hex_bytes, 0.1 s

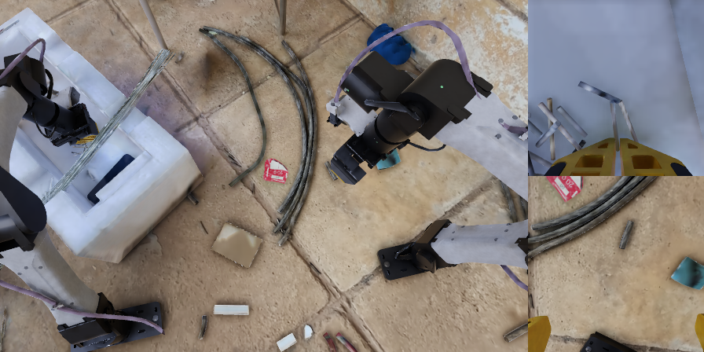R 170 586 255, -11 99 11, 71 0 70, 93. L -447 711 365, 16 98 12, 90 -20 38, 1. Camera 796, -3 94 34, 100 3 0

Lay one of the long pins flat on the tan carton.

80080080080080080000E80E82175F7F085B813FFF
